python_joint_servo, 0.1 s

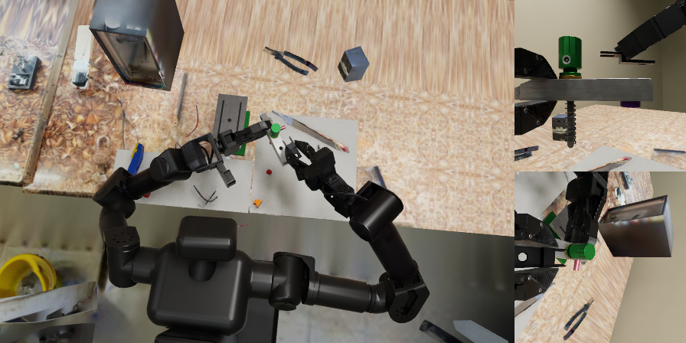R joints 15 -83 -65 -133 -126 64 -12, 390 -204 314, 67 56 -49, 64 -77 0, 28. L joints -44 31 -45 -127 -39 8 -36, 468 -119 264, 54 -84 -6, 0 7 -100, 26. Camera -20 -146 1445, 28 3 -96, 13 -99 0
right.servo_j([0.263, -1.451, -1.130, -2.314, -2.192, 1.109, -0.207])
right.gripper.move(0.028)
left.servo_j([-0.767, 0.544, -0.783, -2.224, -0.674, 0.143, -0.635])
left.gripper.move(0.026)

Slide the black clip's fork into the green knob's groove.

right.servo_j([0.273, -1.444, -1.122, -2.342, -2.213, 1.086, -0.258])
right.gripper.move(0.000)
left.servo_j([-0.758, 0.538, -0.793, -2.235, -0.701, 0.163, -0.631])
left.gripper.move(0.000)
